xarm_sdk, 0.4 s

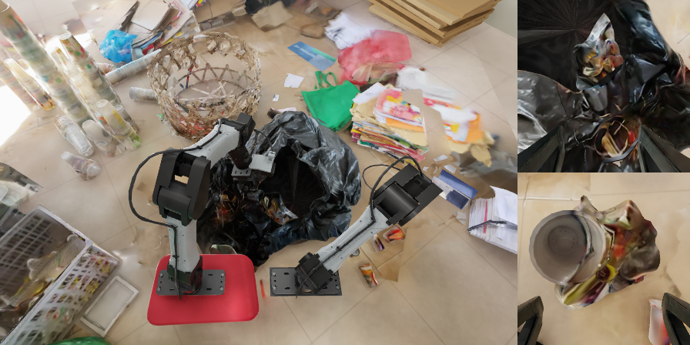R 310 -584 153, 36 -41 -84, -82 -57 -7, 97. L 329 -13 308, -8 -29 -95, -98 21 2, 60. Camera -110 -32 1089, 51 0 -86, -1 -100 0
right.set_servo_cartesian([309.7, -584.5, 153.0, -175.0, -32.9, -58.2])
right.set_gripper_position(838)
left.set_servo_cartesian([329.4, -12.8, 307.8, 178.6, -17.3, -101.6])
left.set_gripper_position(522)

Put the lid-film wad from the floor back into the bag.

right.set_servo_cartesian([332.3, -579.5, 151.8, -172.2, -33.8, -58.6])
right.set_gripper_position(847)
left.set_servo_cartesian([333.0, 49.3, 332.6, 180.6, -25.1, -97.6])
left.set_gripper_position(519)
